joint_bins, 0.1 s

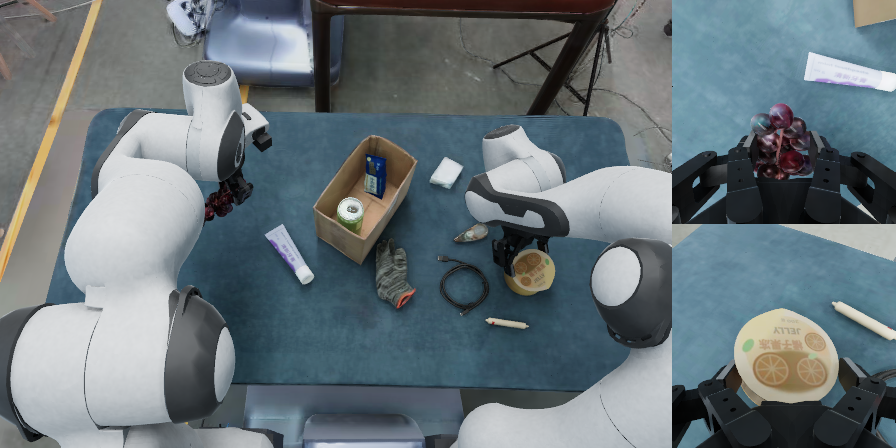R joints -39 31 35 -118 -41 102 126, 427 -382 66, -54 -36 -76, -53 85 -3, 85. L joints 2 3 -2 -126 4 125 -1, 516 268 204, -8 6 -100, -72 -70 2, 43. Camera 31 53 1126, 41 0 -91, 3 -100 2

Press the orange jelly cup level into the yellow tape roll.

128 127 128 128 129 131 128 255 126 126 126 129 123 129 122 10
